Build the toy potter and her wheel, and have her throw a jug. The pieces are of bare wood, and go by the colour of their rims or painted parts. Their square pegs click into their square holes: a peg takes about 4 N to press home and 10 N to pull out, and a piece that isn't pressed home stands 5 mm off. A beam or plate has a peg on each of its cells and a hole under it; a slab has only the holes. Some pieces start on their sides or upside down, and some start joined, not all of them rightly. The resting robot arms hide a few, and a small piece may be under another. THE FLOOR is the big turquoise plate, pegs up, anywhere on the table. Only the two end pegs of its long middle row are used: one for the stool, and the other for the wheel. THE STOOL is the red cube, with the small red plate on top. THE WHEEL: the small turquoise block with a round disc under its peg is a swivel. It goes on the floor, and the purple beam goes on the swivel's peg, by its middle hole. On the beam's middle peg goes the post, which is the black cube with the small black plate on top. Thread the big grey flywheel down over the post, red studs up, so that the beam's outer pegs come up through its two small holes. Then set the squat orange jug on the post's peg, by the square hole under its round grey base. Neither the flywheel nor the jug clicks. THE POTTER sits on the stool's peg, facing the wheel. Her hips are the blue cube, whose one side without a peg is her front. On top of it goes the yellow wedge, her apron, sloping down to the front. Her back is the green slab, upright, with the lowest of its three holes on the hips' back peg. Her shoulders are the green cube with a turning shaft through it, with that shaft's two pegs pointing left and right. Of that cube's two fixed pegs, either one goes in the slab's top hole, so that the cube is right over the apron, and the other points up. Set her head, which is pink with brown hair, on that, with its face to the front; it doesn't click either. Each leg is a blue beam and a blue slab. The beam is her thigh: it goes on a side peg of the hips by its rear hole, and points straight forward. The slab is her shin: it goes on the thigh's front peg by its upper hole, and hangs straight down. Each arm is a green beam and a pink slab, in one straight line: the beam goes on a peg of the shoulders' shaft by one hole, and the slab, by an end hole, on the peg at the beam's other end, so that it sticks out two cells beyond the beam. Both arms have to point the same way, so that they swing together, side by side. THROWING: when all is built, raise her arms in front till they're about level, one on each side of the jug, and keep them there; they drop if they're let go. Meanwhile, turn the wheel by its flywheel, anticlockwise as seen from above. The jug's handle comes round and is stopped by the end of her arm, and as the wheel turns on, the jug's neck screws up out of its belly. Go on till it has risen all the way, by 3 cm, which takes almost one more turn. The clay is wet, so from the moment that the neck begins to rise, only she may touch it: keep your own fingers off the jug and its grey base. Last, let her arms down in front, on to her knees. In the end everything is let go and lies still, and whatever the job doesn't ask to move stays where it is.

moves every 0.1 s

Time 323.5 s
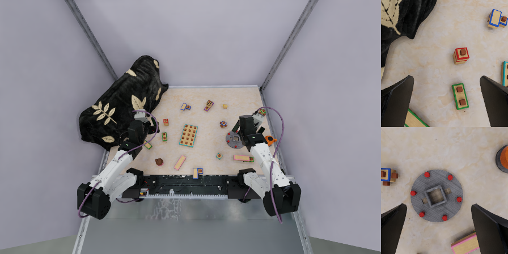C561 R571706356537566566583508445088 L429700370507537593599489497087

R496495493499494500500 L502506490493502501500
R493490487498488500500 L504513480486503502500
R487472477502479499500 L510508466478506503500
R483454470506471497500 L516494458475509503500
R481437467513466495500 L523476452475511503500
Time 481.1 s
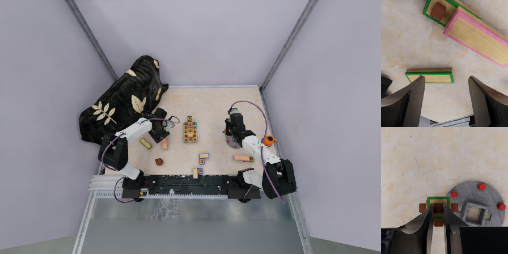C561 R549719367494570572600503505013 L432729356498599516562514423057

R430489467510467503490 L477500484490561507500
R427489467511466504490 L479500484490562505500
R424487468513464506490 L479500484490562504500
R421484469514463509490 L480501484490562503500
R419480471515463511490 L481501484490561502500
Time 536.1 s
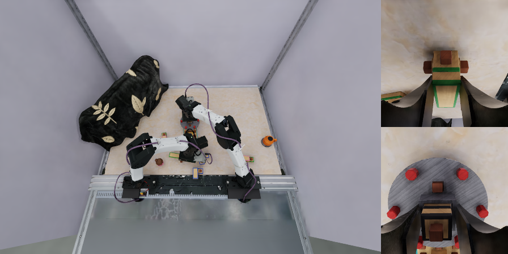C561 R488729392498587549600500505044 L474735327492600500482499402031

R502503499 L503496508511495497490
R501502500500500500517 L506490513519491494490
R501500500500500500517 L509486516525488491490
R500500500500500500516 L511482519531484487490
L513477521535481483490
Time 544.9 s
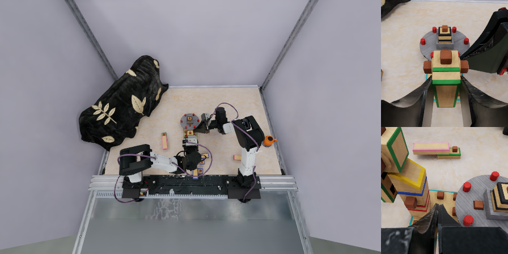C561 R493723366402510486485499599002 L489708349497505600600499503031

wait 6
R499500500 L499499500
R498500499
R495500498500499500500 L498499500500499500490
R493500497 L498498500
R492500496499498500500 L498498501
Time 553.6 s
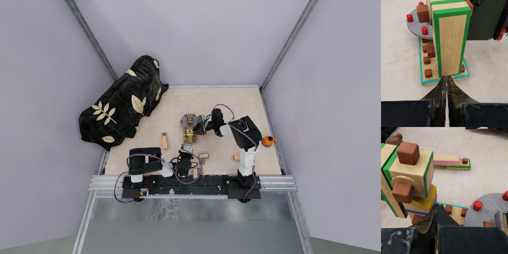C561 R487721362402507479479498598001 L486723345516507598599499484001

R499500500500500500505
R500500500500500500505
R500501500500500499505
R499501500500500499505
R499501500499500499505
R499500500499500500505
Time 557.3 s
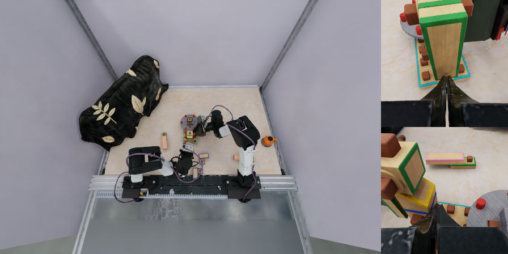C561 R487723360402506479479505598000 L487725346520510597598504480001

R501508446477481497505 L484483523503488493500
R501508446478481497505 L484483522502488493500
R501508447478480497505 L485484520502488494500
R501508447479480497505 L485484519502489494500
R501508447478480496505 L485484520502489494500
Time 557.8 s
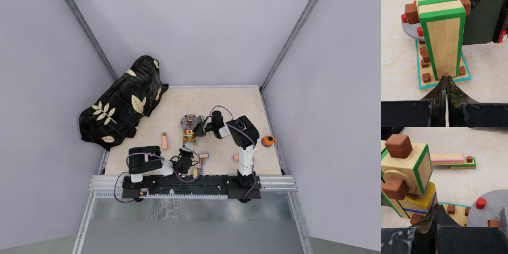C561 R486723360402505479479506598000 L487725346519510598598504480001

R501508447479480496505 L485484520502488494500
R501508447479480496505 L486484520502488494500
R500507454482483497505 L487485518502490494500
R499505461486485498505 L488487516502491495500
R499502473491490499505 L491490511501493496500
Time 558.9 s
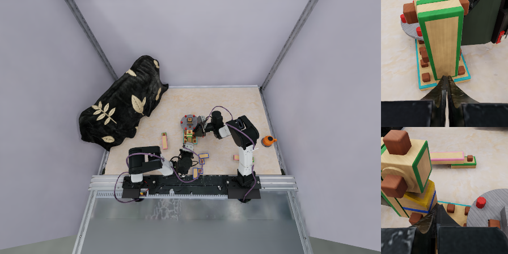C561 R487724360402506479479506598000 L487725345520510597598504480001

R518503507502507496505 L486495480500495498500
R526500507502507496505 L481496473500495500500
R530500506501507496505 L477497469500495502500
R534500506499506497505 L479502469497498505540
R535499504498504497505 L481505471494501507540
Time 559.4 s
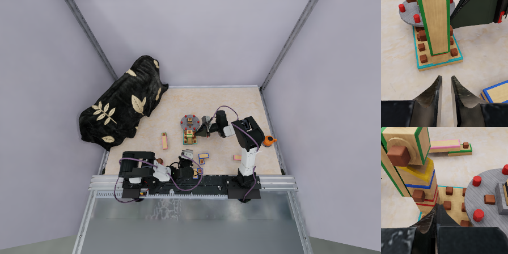C561 R495725361402509484485507599000 L486724333523513596597504476025

R535500500497505493540 L485508477487504509540
R535500498497507489540 L491509480483507509540
R541496493497511479540 L498509480477508508540
R549498489497515470540 L498512478472510509525
R561498480495519458540 L498512475468508510505
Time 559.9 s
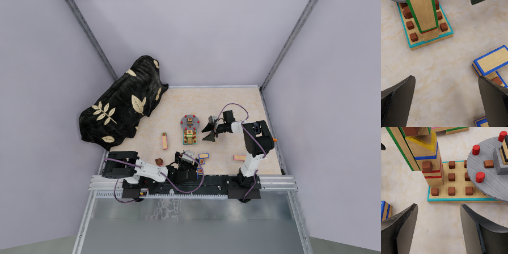C561 R507725359402520492495514599058 L487726326531532590594505466083

R571499474493520451526 L497510473464506510500
R580500468491520445506 L498507473462502510500
R586501463489519441500 L497505474461499510500
R589498463488517439500 L496504477463496509500
R591493465489515438500 L495504478465494509500
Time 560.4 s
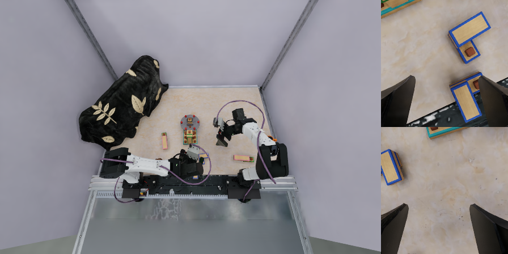C561 R530720351427568509525513596083 L492725317534567566591495458083

R586488469491512442500 L494507480467493511500
R581486471491510445500 L493507481469492511500
R562487477493506457500 L494504481470490510500
R546487484496504468500 L494502482471489510500
R530489491498503480500 L494501482471487510500
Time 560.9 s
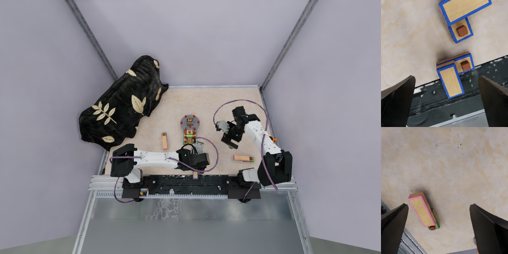C561 R551716343472596507538505593083 L495726311523589539594490467083

R518490496501502488500 L494500482472487510500
R512490499502501492500 L493500482472485511500
R510491500502501494500 L494499482472485512500
R510491500502501494500 L497498484473484511500
R510491500502501495500 L499498486474483510500
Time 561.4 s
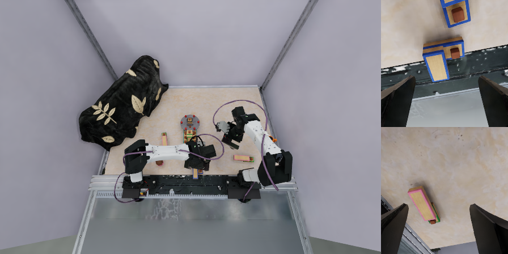C561 R553716342477597505538504592083 L499727307511599512598491483083

R510491501502501495500 L497503491480485509500
R510491500502501495500 L496508495485488508500
R510491500502501495500 L494510497490491507500
R510491500502501495500 L493511498493493506500
R510491500502501495500 L494505500496495504500
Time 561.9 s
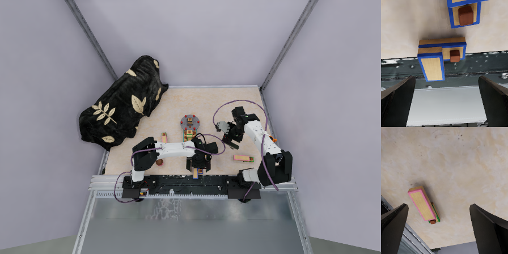C561 R553716342477597505538504592083 L500731305504600496600496494083

R510491500502501495500 L494502501498496503500
R509491501502501495500 L495500502498496502500
R507494501501501496500 L494499502499496503500
R505497500 L494500502499496503500
R503500499 L493500502499496503500
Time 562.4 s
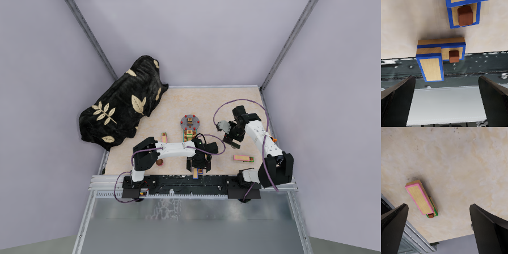C561 R555714343481598507539501592083 L500732304504600495600496495083

R502500499 L493500502499496503500
L493500502499496503500
L493500502499496503500
L493500502499496503500
L493500502499497503500
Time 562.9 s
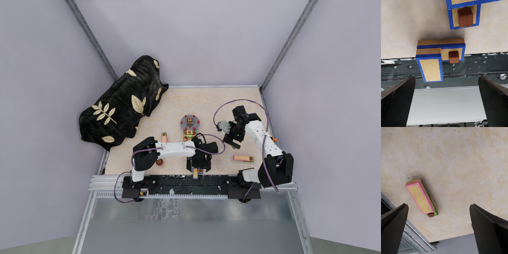C561 R555714342482598507539501592083 L500732305504600495600496496083

L493500501499498503500
L493500499499499503500
L494500499
L494500499
L494500499
L495500499
L495500499
L495500499
L495500498
L495500499
L495500499
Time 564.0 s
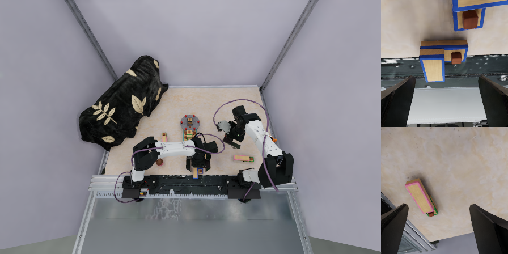C561 R555714342482598507539501592083 L499732305503600495600497498083

L496500499
L496500499
L496500499
L496500499
L497500499
L498500499
hold
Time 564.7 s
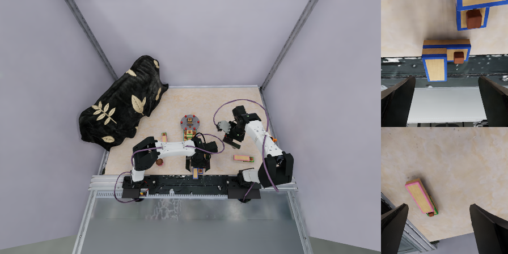C561 R555714342482598507539501592083 L499732305502600494600498498083

hold
L499501500
L499502500499500501500
L500505501
L499509501498500502500
L500514500498500502500
L500517500
L501517500499500501500
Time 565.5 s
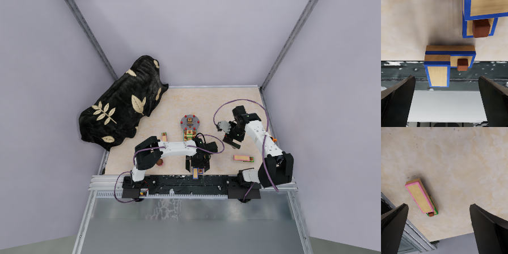C561 R555714342482598507539501592083 L498735305498600492600502499083

L501517500
L502516500
L502512500
L503511500
L503511501
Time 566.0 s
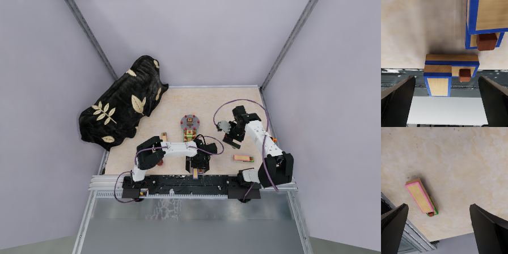C561 R555714342482598507539501592083 L498739305498600492600502499083

L502513500500501500500
L501512500
L502511500
L502507500
L502505501
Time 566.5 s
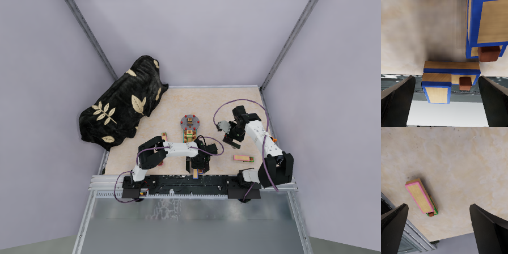C561 R555714342482598507539501592083 L498741305497600492600503499083

L502504500
L501504500
L501504500
L501504500
L501504500
L501504500
L501504500
L501504500
L500503500
L500502500
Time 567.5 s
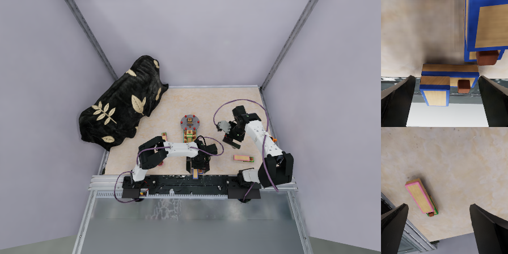C561 R555714342482598507539501592083 L498742305497600492600503499083

hold
hold
L500501500500500500460
L500500500500500500460
L500500500500500500460
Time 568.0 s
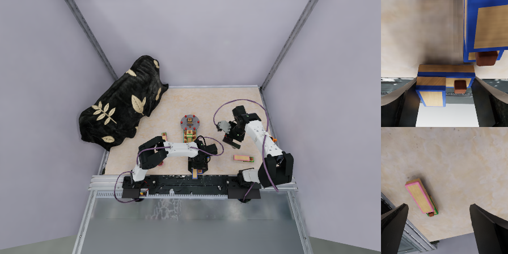C561 R555714342482598507539501592083 L498742305498600492600502499063

L499500500500500500460
L499500500500500500460
L499500500500500500460
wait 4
L497498499500501501490
L495495498500501502490
L493486498499500503490
L492477497499500503490
L492467495499500503490
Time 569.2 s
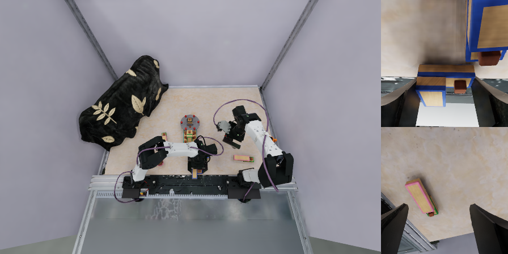C561 R555714342482598507539501592083 L498742305497600491600503499063

L494457493
L502450489
L507446486502499497490
L507447480502499497490
L504450475
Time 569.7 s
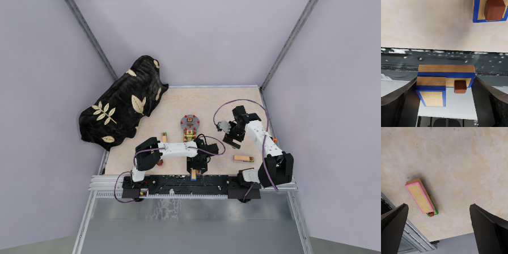C561 R555714342482598507539501592083 L496732302493599490600507499063

L502449472
L501446470500498499490
L506439466499499495490
L510434463498501492490
L511439473494504482490
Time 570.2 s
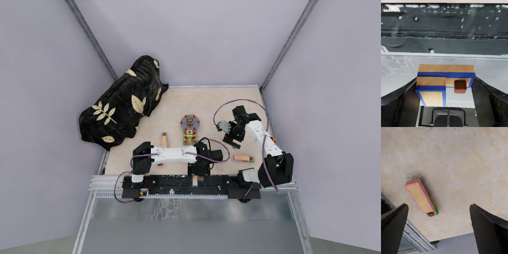C561 R555714342482598507539501592083 L499717290496599490600504497063

L511446484491507474490
L502460503490510468490
L498471517491513463490
L496480524494514463490
L499483524497515463490
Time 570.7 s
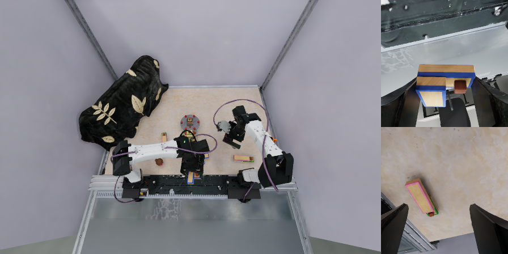C561 R555714342482598507539501592083 L493709294523595479596475492063

L503482520501516463490
L504481519503516463490
L503480518506516463490
L503479520508516463490
L507479513508513470490
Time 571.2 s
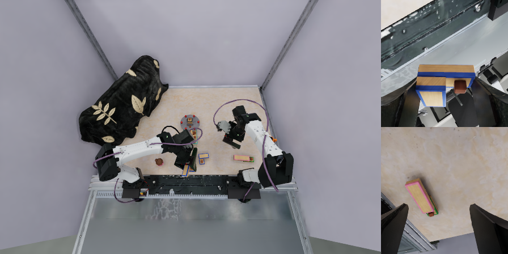C561 R555714342482598507539501592083 L488709302550583476582446481063

L511479506506511478490
L514480501505509484490
L512483498503507488490
L510484499503505490490
L509485499502504491490
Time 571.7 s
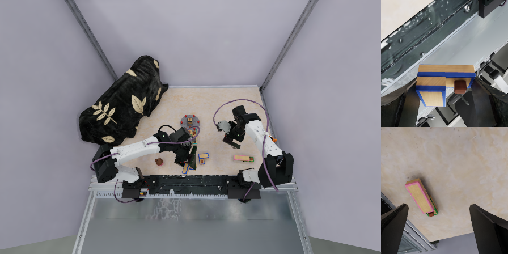C561 R555714342482598507539501592083 L489708303556579476575439476063

L509486499502503492490
L508486499502503492490
L508486499502503492490
L508486499502503492490
L508486498502503493490
L508486498502503493490
L508486498502503493490
L508486498502503493490
L508486498502503493490
L507486498501503493490
L507487499501503493490
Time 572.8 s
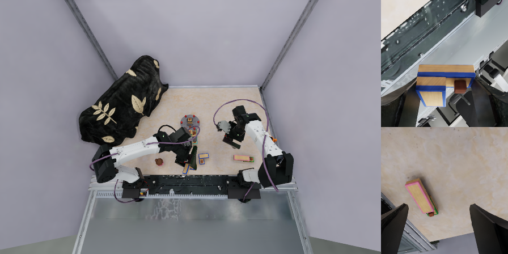C561 R555714342482598507539501592083 L490706303558577475573437474063

L505489500501502495490
L504492501501501496490
L504493501501501497490
L504493501501501497490
L504493501
L503493501
L503493501
L504493502
L500493508505503490490
L496492515508505483490
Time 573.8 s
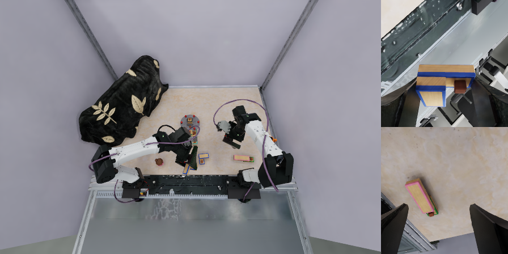C561 R555714342482598507539501592083 L491705303560576474571435473063

L492493521512507477490
L489495524514507475490
L491496523516509474490
L493495522518510474490
L494493522521510474490
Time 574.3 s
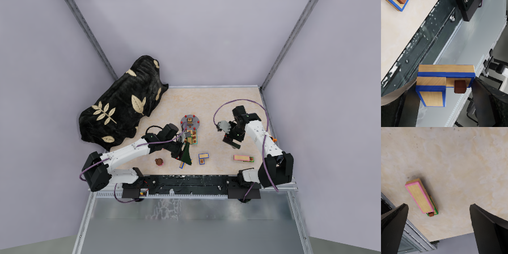C561 R555714342482598507539501592083 L485705311578560481548424457063

L495491522523510473490
L494489524529511471490
L493488527533512469490
R501496497499500500500 L491488531540512469490
R502492494497501499500 L489487533546511468490
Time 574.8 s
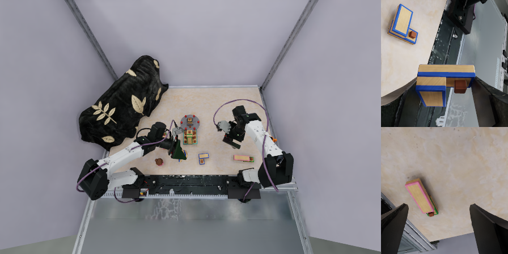C561 R555713342482598507539501592083 L480705321592538489520431430063

R496484491497500497500 L487487532550510470490
R490477489496499496500 L486486532552509472490
R473480483495495493500 L486485531553509476490
R461486479494492490500 L486486530554508478490
R450494473493489486500 L487494531547506483490
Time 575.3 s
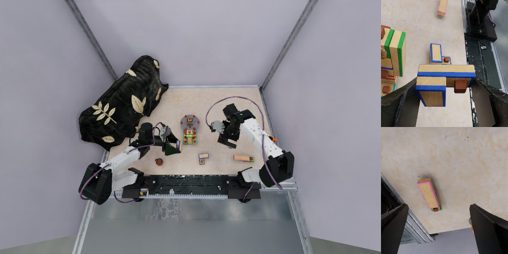C561 R544706339486599502529502596083 L474703333599513497500476403063

R446499471494488484500 L487503532539505487490
R444499472497487483500 L490514541526503493490
R443499473500487483500 L491521547516502496490
R442501475503486484500 L494526553510500498490
R440504476504485486500 L497523559508499498490
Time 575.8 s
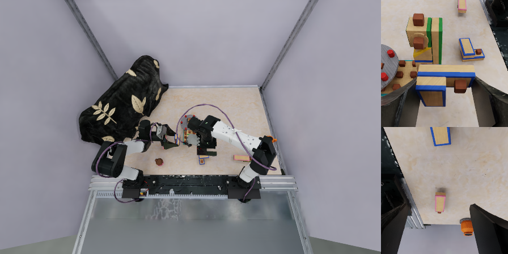C561 R520706329502600495505505600083 L471711346600507497497495400063

R448521485506489492500 L502520549508499498490
R455537494508493497500 L505520537507499499490
R475553502508498499500 L507518520505499499490
R487564505506500500500 L507516512503499499490
R499561503504501498500 L505511508501499500490
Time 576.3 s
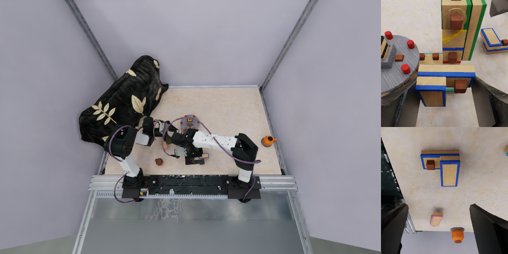C561 R505722323511599499492502600083 L472721358600506498498500400063

R503551502503501498500 L504507505
R503532503503501499500 L502504505
R504519502503501499500 L501504505
R504510502 L501504505498498501490
R505507501 L501504505497498501490
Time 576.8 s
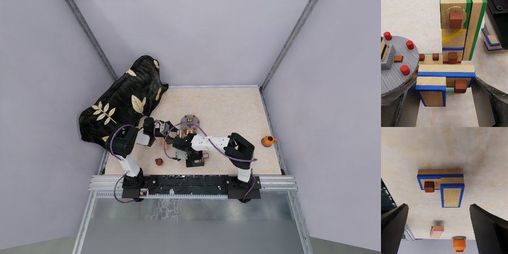C561 R505732323512599500492501600083 L473721358600506498498501400063

R506506501502500497500 L501504505497498501490
R507506501502500497500 L501504505497498501490
R507506500501500497500 L501504505497498501490
R507505500501500497500 L501504505497498501490
R507505500501500497500 L501504505497498501490
R507505500501500497500 L501504505497498501490
R507505500501500497500 L501504505497498501490
R507505500501500497500 L501504505
R507505500501500497500 L500502503
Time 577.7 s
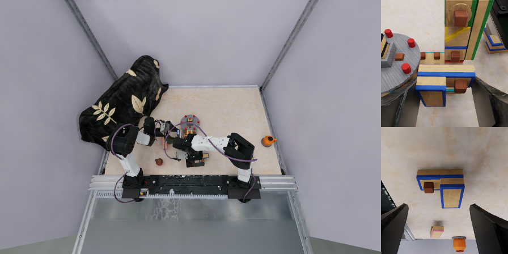C561 R505732323513599500492501600083 L473722358600506499499499400063

R505504500
R502502501
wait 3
R499501501
R498502501501499500500
R497506501501498500500
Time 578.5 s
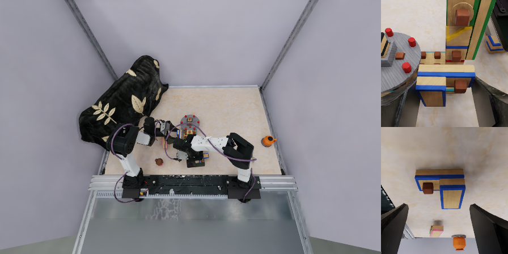C561 R506733324514599500492501600083 L473723359600506499499498400063

R496508501500497501500
R494513501501497502500
R493515501501497502500
R493513501501497502500
R495511501500497502500
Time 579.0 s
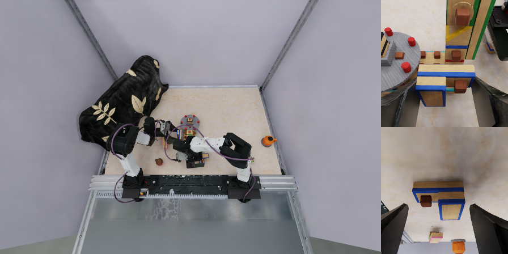C561 R505738324514599501492500600083 L473723359600506499499498400063

R498509500
R500509499500498500500
R501508499
R499508500
R499508500
